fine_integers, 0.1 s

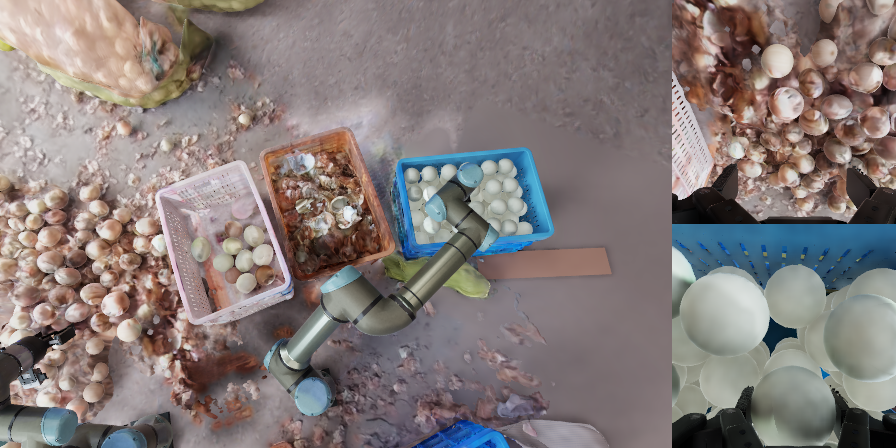R 501 -927 239, 1 -1 -100, 13 99 -1, 60. L 375 358 419, 46 -1 -89, 0 100 -1, 88. Camera 110 -401 1612, 30 -9 -95, -25 -97 1
50120,-92745,23892,2044,31245,-164,6032,37487,35835,41917,2,26626,-134,8758

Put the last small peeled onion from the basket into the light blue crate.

50104,-92750,24265,2049,31235,-179,7581,39672,31835,41384,-17,26701,-136,8760
